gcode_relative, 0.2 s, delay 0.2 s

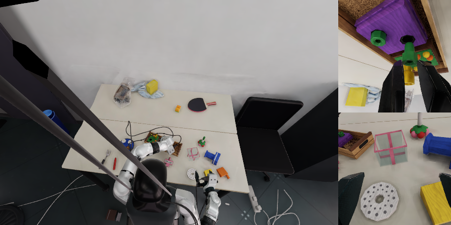R 182 -262 86, 93 21 -31, 16 -97 -17, 83. L 371 11 62, 40 33 -86, -68 73 -3, 16. Camera -119 -57 1012, 62 3 -79, 8 -100 3

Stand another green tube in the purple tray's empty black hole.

T2 G91 G1 X1.1 Y0.1 Z-2.5 A0.0 B0.0 C0.0 S9.2
